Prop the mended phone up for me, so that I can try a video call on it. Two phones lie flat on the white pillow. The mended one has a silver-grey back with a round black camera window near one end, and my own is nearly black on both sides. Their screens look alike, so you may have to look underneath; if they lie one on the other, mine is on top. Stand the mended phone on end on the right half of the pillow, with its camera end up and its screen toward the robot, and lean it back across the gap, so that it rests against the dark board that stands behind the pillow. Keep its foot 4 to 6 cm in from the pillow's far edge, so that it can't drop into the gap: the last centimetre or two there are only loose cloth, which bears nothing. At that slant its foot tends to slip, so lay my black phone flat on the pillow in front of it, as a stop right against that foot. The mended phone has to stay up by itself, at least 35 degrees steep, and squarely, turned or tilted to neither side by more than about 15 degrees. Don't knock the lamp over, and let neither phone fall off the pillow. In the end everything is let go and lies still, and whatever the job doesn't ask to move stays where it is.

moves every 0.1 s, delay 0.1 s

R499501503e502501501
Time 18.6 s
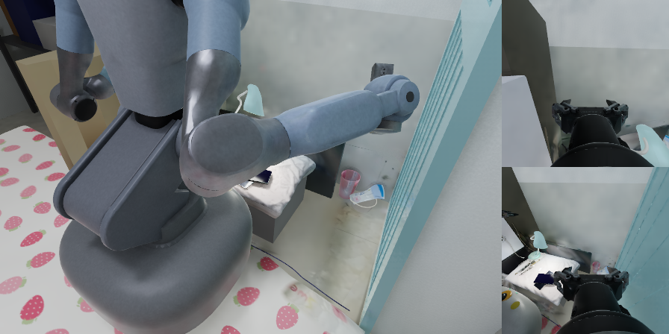C539 R577607440517558579598499479104e488564335 L470601581563525573576499435104e372600452

R495505512500497501500e507504503
R489511525501494502500e515508506
R485516537501491503500e523511509
R479520545500489503500e529513513
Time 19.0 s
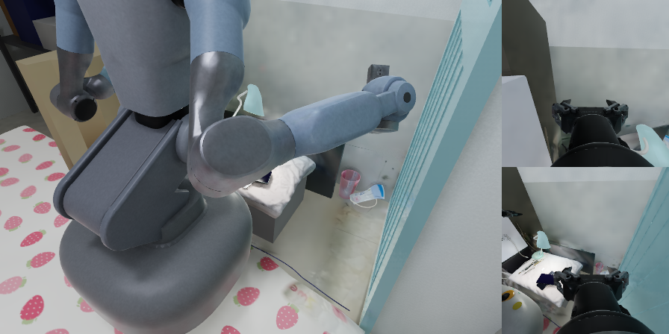C539 R574610447512558580599501485104e492566337 L470601581563525573576499435104e372600452

R474522552499487503500e535513516
R468525555498485503500e539512519
R465526555497483502500e543511522
R463528550495482501500e545508524
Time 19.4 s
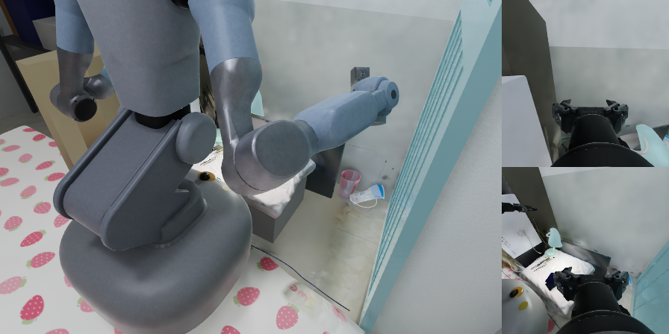C539 R563620467494560580600505504104e506570343 L470601581563525573576499435104e372600452

R462529544493482500500e547503525
R464531536492482498500e547499525
R469533526490482495500e545495525
R475534515489483494500e544490525
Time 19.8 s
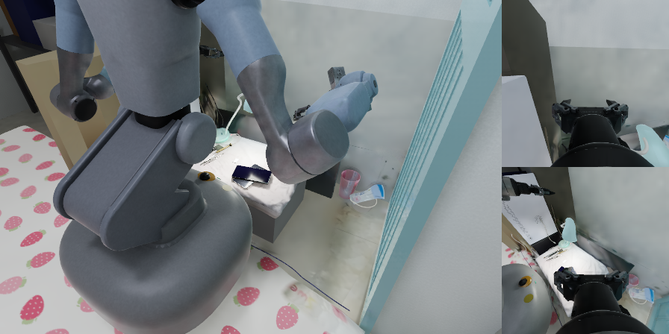C539 R548632483475568569595505529104e525571353 L470601581563525573576499435104e372600452

R483533505489484493500e541486523
R492534495488486492500e537483521
R500532488487488491500e534482519
R508529483487489490500e530481517
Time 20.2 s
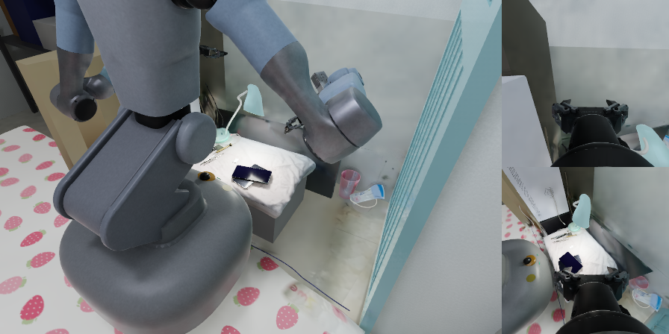C539 R542646483470581550587502549104e540566362 L470601581563525573576499435104e372600452

R513525481489491491500e525481514
R515521479490493492500e520482510
R515517480492495493500e515484507
R513511485494497495500e511488505
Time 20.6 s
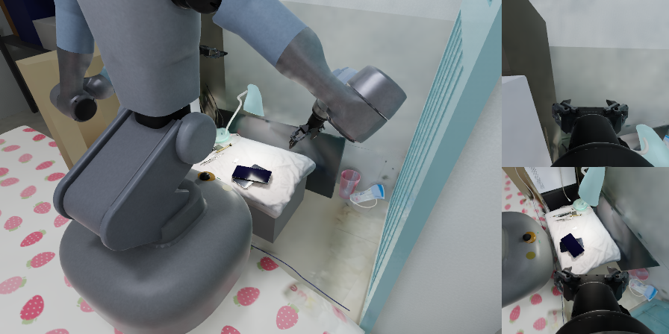C539 R546656475476591533581500559104e550559367 L470601581563525573576499435104e372600452

R509507491496498497500e506493503
R505503496e503497502
R502501498
hold
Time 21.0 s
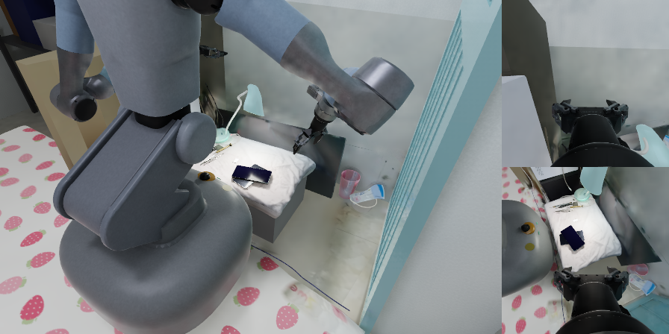C539 R549658471478593529579500561104e552556368 L470601581563525573576499435104e372600452

hold
hold
R490509506499495499500
R479518512498491498500
R472519515499490499500
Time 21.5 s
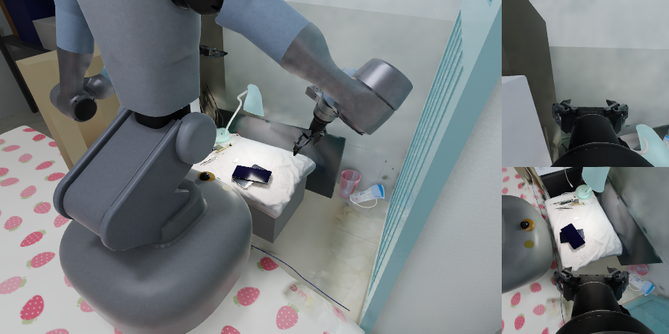C539 R548661472479594526576499565104e552558370 L470601581563525573576499435104e372600452

R475519513498489499500
R476520513498488498500
R477518514498489498500
R476519513498488498500
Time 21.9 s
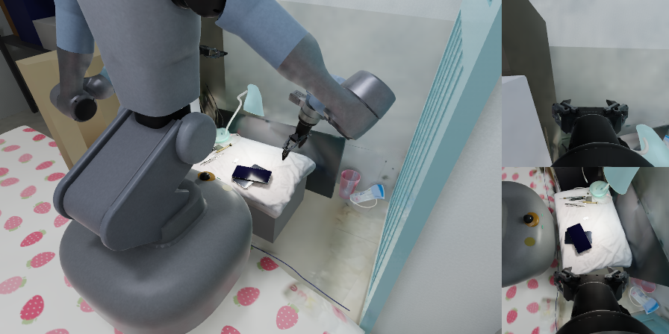C539 R538669477478595520565499576104e551566379 L470601581563525573576499435104e372600452

R475520514498486497500
R478517511498488498500
R479517512498489498500
R480519513499489497500
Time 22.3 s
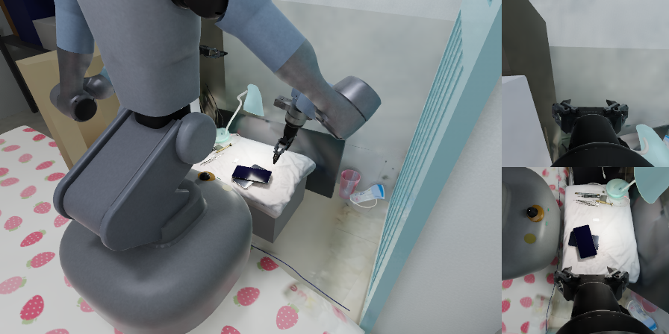C539 R530676482479597513550500586104e550572389 L470601581563525573576499435104e372600452

R475518512499489498500
R486511506499493499500
R490508506499495499500
R491509506499496498500
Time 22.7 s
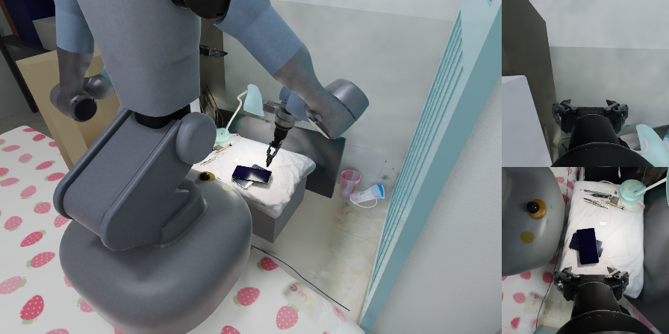C539 R523682485480598509539500592104e548577397 L470601581563525573576499435104e372600452

R486509507500496499500e491511510
R490508505500496499500e491509507
R492507503
R493505503499498500500
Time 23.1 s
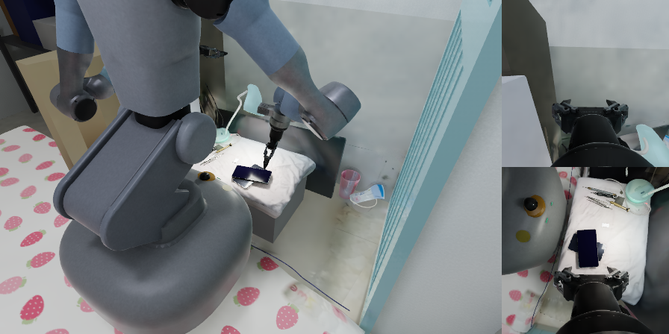C539 R520685488482598508534499594104e545580400 L470601581563525573576499435104e372600452

R494504502
R495503504500498500500
R496504503500498500500
R495504503500498500500
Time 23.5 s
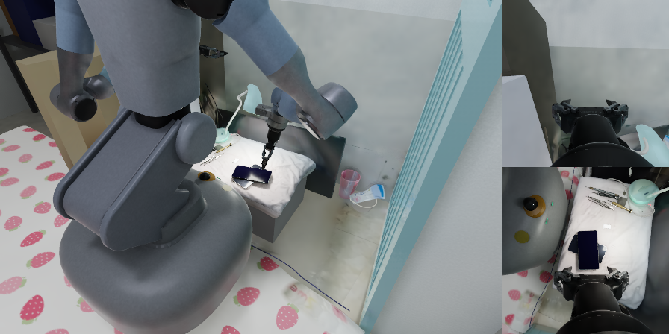C539 R518687488481598506531500595104e544581402 L470601581563525573576499435104e372600452

R495503503
R497501502
R498500502
hold
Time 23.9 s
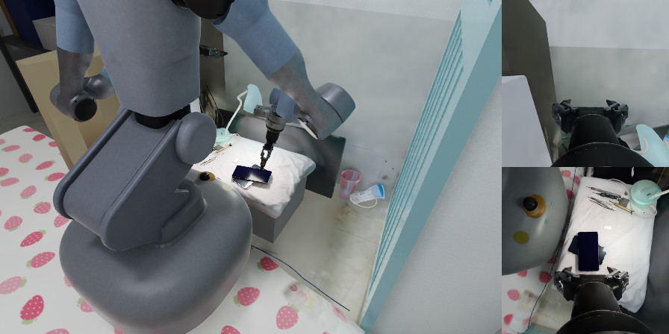C539 R517688489481598506530500595104e544582403 L470601581563525573576499435104e372600452

hold
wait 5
R488508503500499499494
R479514506500499499494
R473515505500499501495
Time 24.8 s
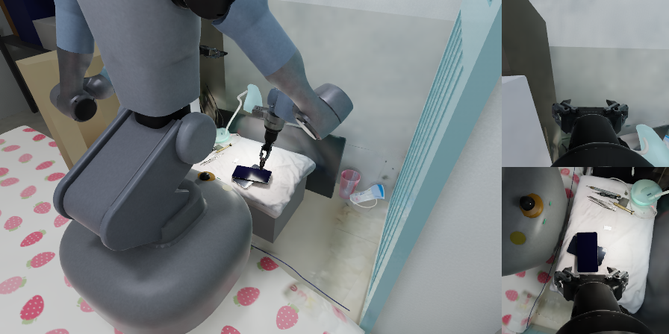C539 R514690490482598506529499596101e543583405 L470601581563525573576499435104e372600452

R486510501
R492510499
R493511500
R491512500
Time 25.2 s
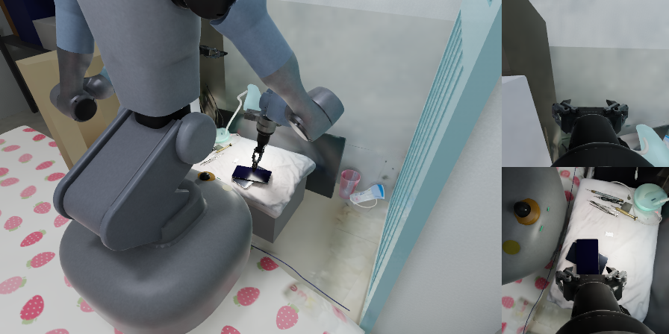C539 R508694492482598507529499596099e539586407 L470601581563525573576499435104e372600452

R493510499
R494508499
R495507499
R495506499
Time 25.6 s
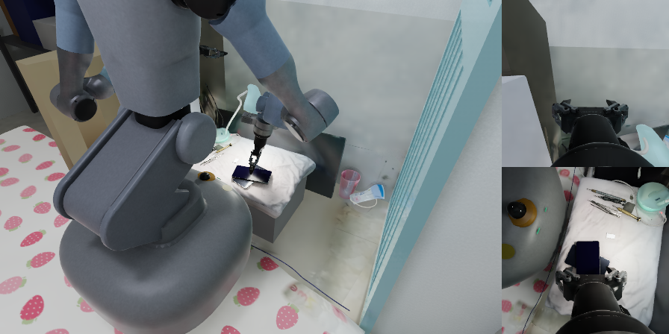C539 R505697493482598506529499596099e537587409 L470601581563525573576499435104e372600452

R496505499
R496506499
R496506499e492505500
R497504498e493505498
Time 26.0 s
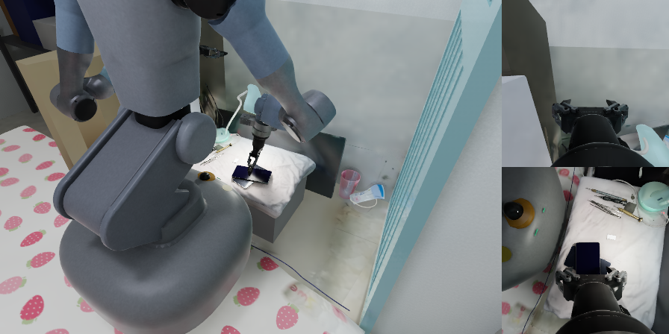C539 R504699493482598506529499596099e535588410 L470601581563525573576499435104e372600452

R498501498
hold
hold
hold
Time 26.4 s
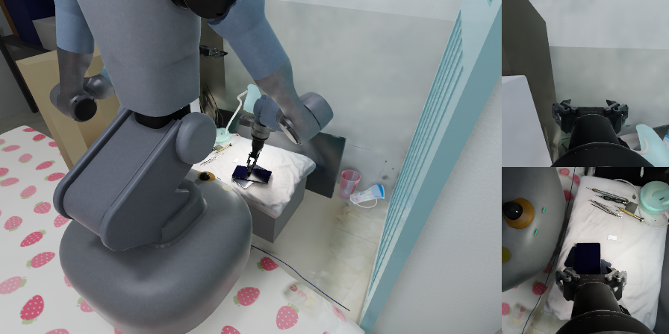C539 R503700493482598506529499596099e534589409 L470601581563525573576499435104e372600452

R500506499
R501512498
R501514498
R501513498
R500510499
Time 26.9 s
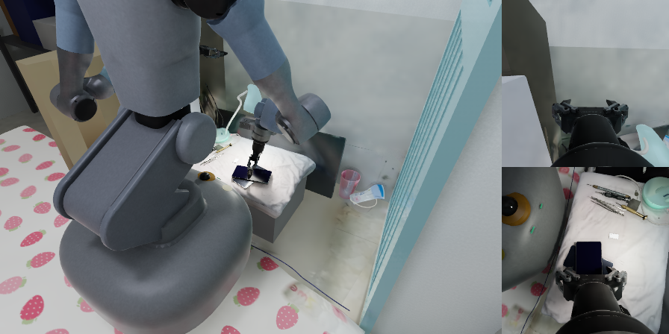C539 R504704493482598506529499596099e533590410 L470601581563525573576499435104e372600452

R500508499
R499505499
R499502499
R499501499500499500466
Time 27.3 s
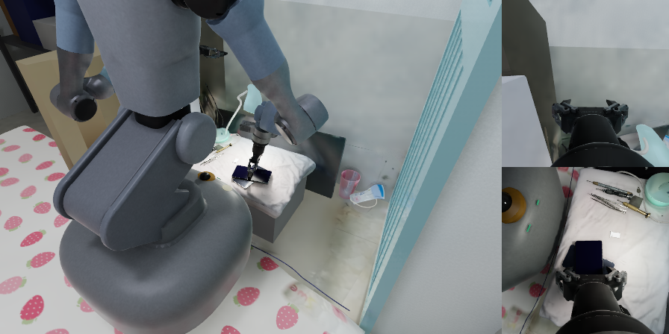C539 R504706493482598506529500596099e532591411 L470601581563525573576499435104e372600452

R499501499500499500466
R500501500500500500475
R500500500500500500486
R500500500500500500486
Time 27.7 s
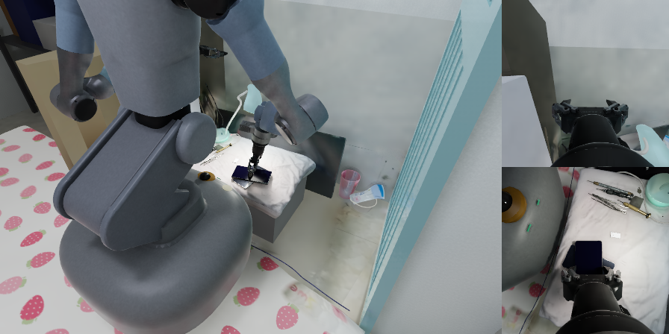C539 R504706492482598506529500596079e532590411 L470601581563525573576499435104e372600452

R500500500500500500486
R501485500
R502469501500501500490
R517463516501504500490
R531464530502506500490
R538478533502506499490
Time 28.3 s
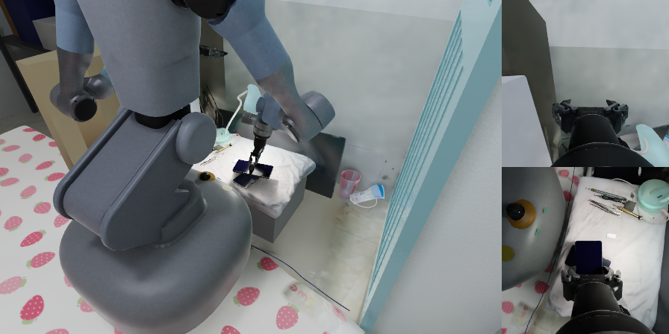C539 R507696494481598505532501595079e535588410 L470601581563525573576499435104e372600452

R535492527501506499490
R530499522500505500490
R521499517500504501490
R523498519500504500490
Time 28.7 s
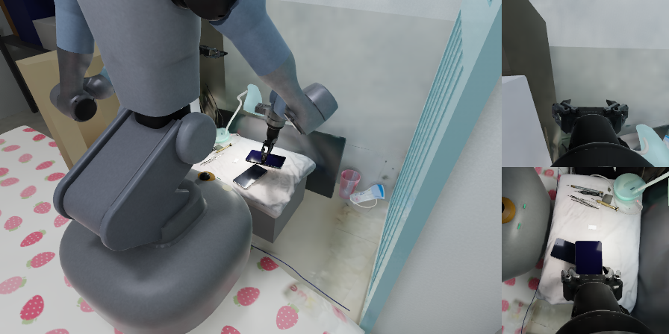C539 R520693504483598508538499592079e538586417 L470601581563525573576499435104e372600452

R526498520500504500490
R531497525500505500490
R524497518500505500490
R521502517500504500490
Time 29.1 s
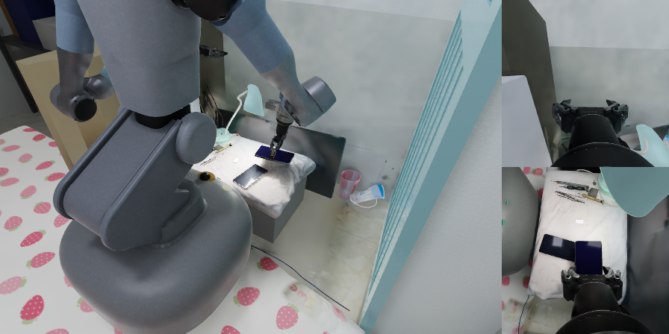C539 R529693512483598508543500590079e538585424 L470601581563525573576499435104e372600452

R524507519500504500490
R530507524501505500490
R522504516501504500490
R513512507500504500490
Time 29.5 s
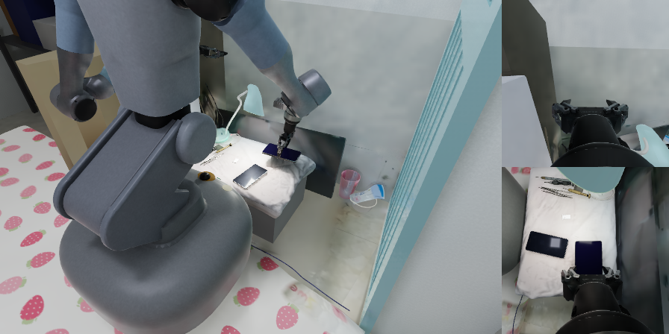C539 R538696519484598509548499588079e536584433 L470601581563525573576499435104e372600452

R505518504500503501490
R504518504
R506514504500503500490
R506511504
